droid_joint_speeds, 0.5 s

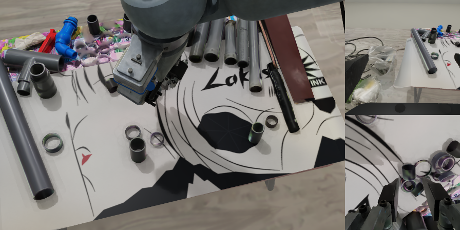R joints 34 72 -83 78 9 -31 -64, 584 -63 56, 24 -8 -97, 87 47 17, 32. L joints 101 -63 -72 -135 -39 35 25, 415 320 217, 91 -28 -30, -29 -96 2, 101. Camera 221 154 705, 39 -27 -88, -57 -82 0

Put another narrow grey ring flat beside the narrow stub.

[-0.09, 0.03, -0.04, -0.08, -0.03, 0.05, 0.08, 0.69, 0.00, 0.00, 0.00, 0.00, 0.00, 0.00, 0.00, 0.00]
